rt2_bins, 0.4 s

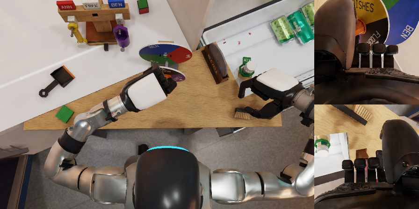R 227 -240 110, -28 74 -61, 91 41 7, 29, tips -64 78 185, -69 125 191, -56 85 122, -74 95 116, -93 101 109. L 288 0 123, 45 -60 -66, 0 74 -67, 23, tips -24 -74 194, -26 -118 200, -29 -83 134, -49 -87 131, -70 -93 128. Camera 81 27 878, 18 0 -98, -1 -100 0

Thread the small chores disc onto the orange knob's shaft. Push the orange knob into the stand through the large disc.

0 119 98 108 86 124 118 158 128 127 128 128 129 128 128 128 128 128 128 128 128 128 128 132 129 128 127 128 130 237 128 128 128 128 128 128 128 128 128 128 128 128 128 128 128
